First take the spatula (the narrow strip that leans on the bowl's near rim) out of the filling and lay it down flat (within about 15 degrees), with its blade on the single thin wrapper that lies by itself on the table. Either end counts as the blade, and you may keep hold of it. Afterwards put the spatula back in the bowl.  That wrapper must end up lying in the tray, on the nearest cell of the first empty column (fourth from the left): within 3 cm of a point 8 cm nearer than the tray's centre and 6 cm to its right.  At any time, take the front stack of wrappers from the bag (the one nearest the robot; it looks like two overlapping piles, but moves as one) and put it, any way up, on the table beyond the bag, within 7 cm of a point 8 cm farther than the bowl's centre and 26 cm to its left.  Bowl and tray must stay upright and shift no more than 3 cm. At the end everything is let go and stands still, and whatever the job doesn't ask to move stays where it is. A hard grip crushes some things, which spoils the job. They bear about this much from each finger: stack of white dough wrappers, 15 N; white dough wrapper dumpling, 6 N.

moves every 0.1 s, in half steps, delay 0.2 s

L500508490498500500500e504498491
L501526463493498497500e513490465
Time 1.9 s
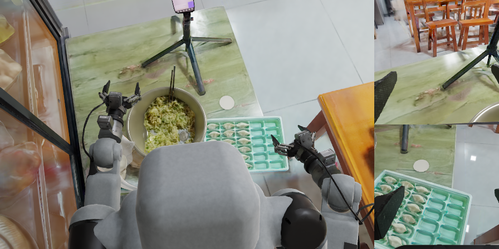C570 R580766340469557576592499538100e581726192 L437759387506524597600495495100e432756220

L499550425487494495500e524478428
L496568389478490494500e534462397
L493576358474488495500e544444377
L489570339473486497500e550422365
L483564328469486498500e550402365
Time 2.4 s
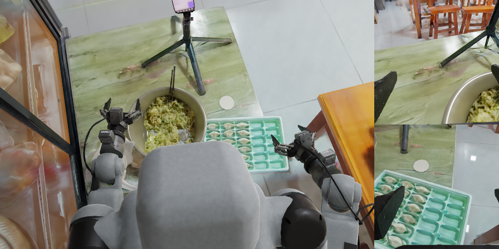C570 R580766340469557576592499538100e581726192 L437774362500539592600492503100e439745201

L480548324467486499500e550388373
L476532331469484500500e549378388
L477518348472486504500e542378408
L480510371475488505500e535390432
L482502404480492504500e527414454
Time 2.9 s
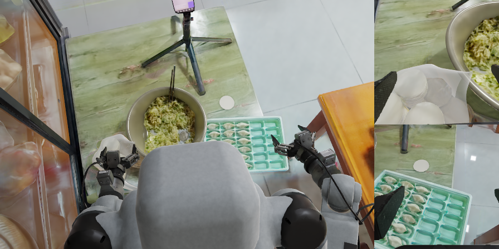C570 R580766340469557576592499538100e581726192 L432784325490559580598494517100e449725176

L488498443488496502500e517446474
L493498477e506478491
L499498494
hold
hold
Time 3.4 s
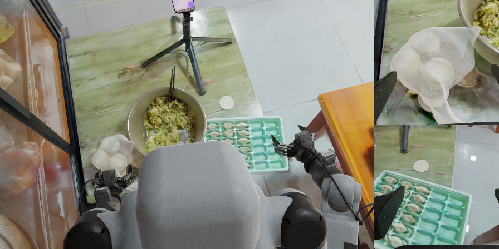C570 R580766340469557576592499538100e581726192 L430784312486566573598498521100e453710168

hold
hold
L498500500500500500482
L500500500500500500482
L500500500500500500487
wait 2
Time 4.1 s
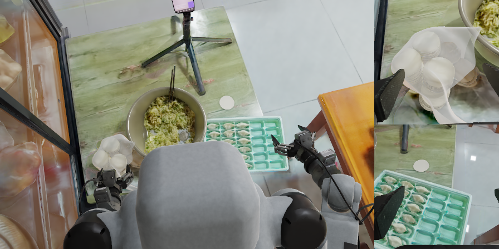C570 R580766340469557576592499538100e581726192 L430784312486566573598498521083e453711168

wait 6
L497518505e501512506
L491564514502496500500e498544521
L483612528502494500500e494576540
L487642535e491592555
L490630539500496500500e489586557
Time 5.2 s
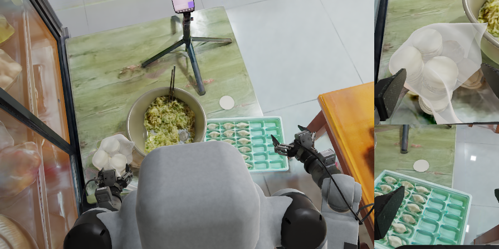C570 R580766340469557576592499538100e581726192 L428795314484566574597498523083e453717171

L496590529e492558540
L501542514e496526519
L499510504
hold
hold
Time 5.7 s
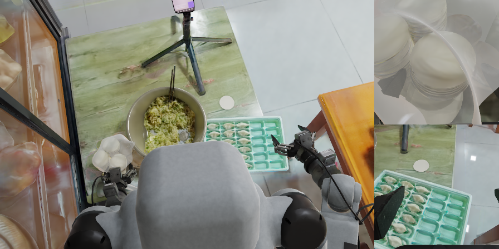C570 R580766340469557576592499538100e581726192 L426814320483566573597497525083e452730180

hold
L500500502502502502495
L500500500502500502495
L502502498500500500491
L502500500500500500491
L502500500500500500491
L502502500500500500491
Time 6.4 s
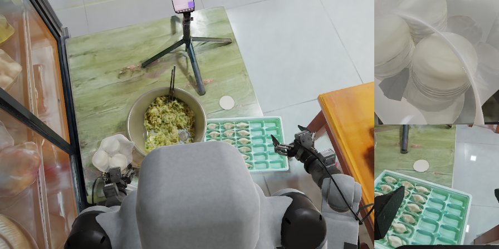C570 R580766340469557576592499538100e581726192 L426813320483565574597498525074e452730180

L502502500500500498491
L502500500500500498491
L500500500500500500491
L500500500500500500491
L500500500500500500495
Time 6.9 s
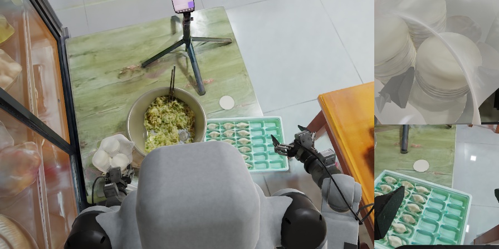C570 R580766340469557576592499538100e581726192 L426814320483565574597498524065e452730180

L500500500500500500495
L500500500500500500495
L500500500500500500505
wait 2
L498486500e499496496
L498450498e502482487
L498406500e503468477
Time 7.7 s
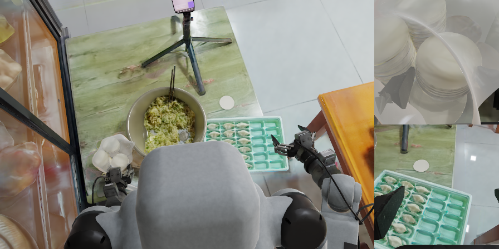C570 R580766340469557576592499538100e581726192 L427813320483565574597497524065e452728179

L496378503e505462473
L498380502e505462474
L498414502e503474483
L499456504e501490494
L496486503
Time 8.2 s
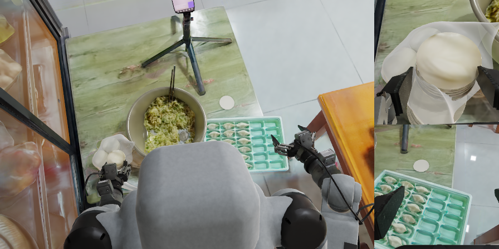C570 R580766340469557576592499538100e581726192 L427790319483565574597497524065e453722174

L496494501
L496496501
L496496503
L496494503
L496496503
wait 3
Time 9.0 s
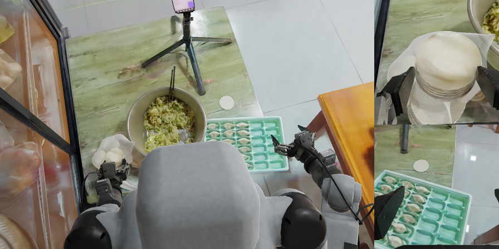C570 R580766340469557576592499538100e581726192 L427789319483565574597497524065e452724176

hold
L498502509e499510506
L489506537502502502500e495540526
L480508573507504503500e491574555
L468506604509504504500e486598580
L460498623509504504500e484606601
L455488632511502502500e482600614
L456478625510502500500e482584614
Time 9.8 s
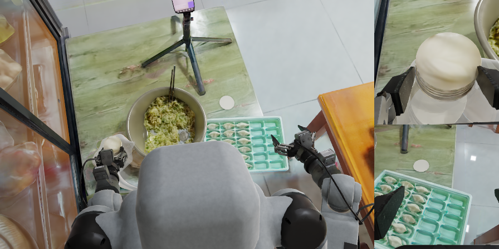C570 R580766340469557576592499538100e581726192 L422791338484562577598498521064e451738188

L466478603508502500500e485562597
L475482566506500501500e490536561
L489494527e495514526
L497500505
hold
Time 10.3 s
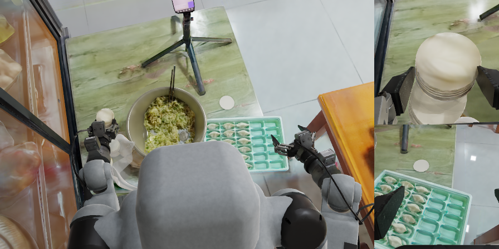C570 R580766340469557576592499538100e581726192 L415786359485557581598497521064e448753208

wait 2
L495514507e498504511
L485546526494500501500e495516534
L471584547490500500500e489528566
L464604563489502498500e485532585
L462606565489502498500e484530591
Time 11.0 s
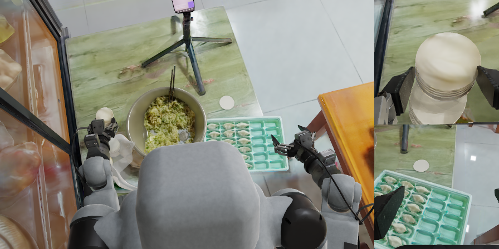C570 R580766340469557576592499538100e581726192 L412795364485560579598498520064e447755214

L467590556489500498500e486522580
L481558539493500497500e491514555
L491524516e495506526
L496506503
hold
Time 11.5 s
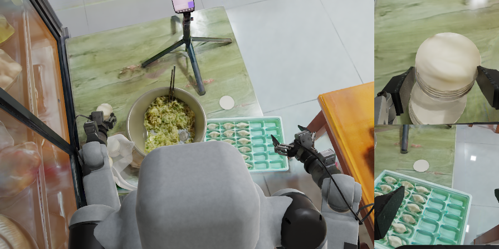C570 R580766340469557576592499538100e581726192 L406813375487565575598497519064e444760230

hold
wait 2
L498502498500500500514
L498502500500500500514
L500502500500500500510
hold
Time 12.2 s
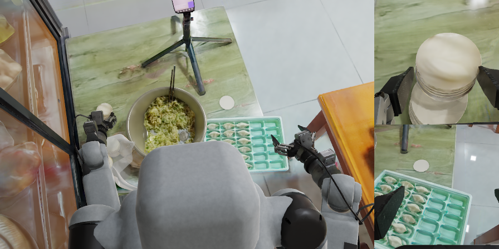C570 R580766340469557576592499538100e581726192 L406813375487565575598498519074e444760230

hold
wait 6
L500474498502500500500e501498494
L496414493511500502500e503494475
L493366487519500502500e506492460
L495382485517500503500e507492466
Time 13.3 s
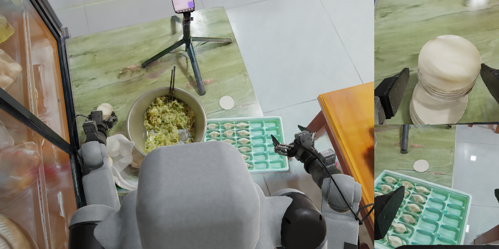C570 R580766340469557576592499538100e581726192 L406803374487561578598497519077e444760228

L496442491509500502500e505496483
L499486494
hold
hold
hold
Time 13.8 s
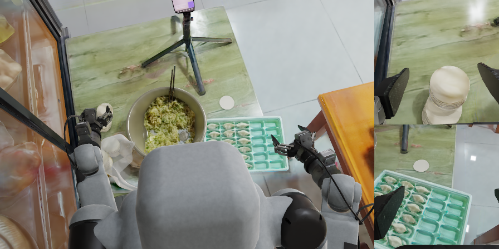C570 R580766340469557576592499538100e581726192 L405792373486557581598497519077e445759224

hold
R478500504493498497460
R456500507487496495460
R431492514484492493460e568498533
R424492518482492493471e681408555
R421494514482490493482
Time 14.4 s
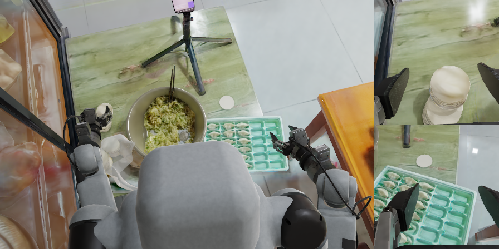C570 R574767341471565570592499539059e593721199 L405792373486557581598497519077e445759224

R420514498475490489492e729332649
R416514497473490489500e678364692
R414508499473488489500e625406713
R443502501486490491500
R448498507490494492500
